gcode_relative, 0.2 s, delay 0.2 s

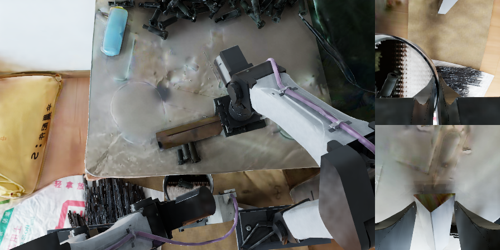R 266 -115 24, 0 -5 -100, -99 -16 0, 51. L 51 -23 -40, -1 -54 -84, -99 -8 6, 5. Camera 102 -4 704, 24 -2 -97, -10 -100 0

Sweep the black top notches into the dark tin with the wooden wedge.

T1 G91 G1 X-0.5 Y-0.3 Z-0.2 A0.0 B0.0 C0.0 S9.7
T2 G91 G1 X0.0 Y0.0 Z0.0 A0.0 B0.0 C0.0 S0.0
